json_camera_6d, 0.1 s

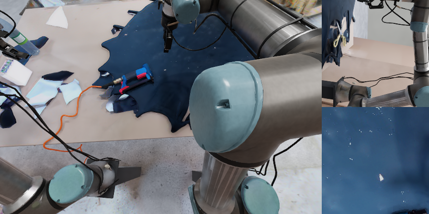R 23 -314 708, -12 38 92, 3 93 -38, 88. L -514 -217 503, 96 27 0, 13 -43 -89, 88. Camera 741, -5 -39 -92
{"right": {"position": [0.023, -0.314, 0.708], "rotation": [0.993, 0.019, 0.119, 0.028, 0.926, -0.376], "gripper": 0.088}, "left": {"position": [-0.514, -0.217, 0.503], "rotation": [0.241, -0.861, 0.447, 0.125, -0.429, -0.895], "gripper": 0.088}}

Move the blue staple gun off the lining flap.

{"right": {"position": [-0.067, -0.282, 0.766], "rotation": [0.978, -0.178, 0.112, 0.208, 0.899, -0.386], "gripper": 0.088}, "left": {"position": [-0.514, -0.217, 0.503], "rotation": [0.241, -0.862, 0.447, 0.124, -0.429, -0.895], "gripper": 0.088}}
